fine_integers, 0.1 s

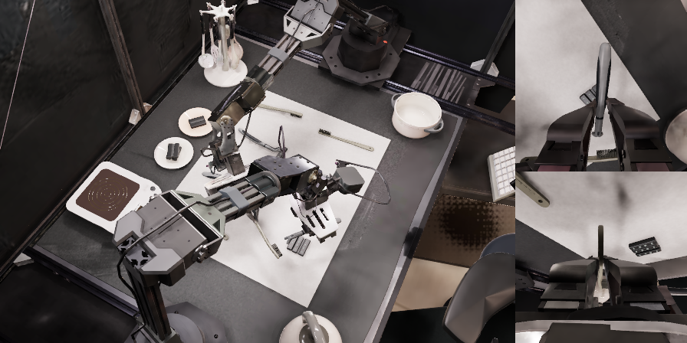R 3 150 69, -53 36 -77, -54 -84 -2, 3. L -116 122 81, -12 -5 -99, -80 59 6, 10. Camera -244 589 989, 27 -49 -83, -88 -48 0
322,15033,6892,-26559,7760,9553,332,-11585,12151,8103,13572,-26859,-85,982

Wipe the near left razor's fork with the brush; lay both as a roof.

11,15108,7023,-26545,7682,9650,0,-11137,11712,8298,13602,-26817,96,0
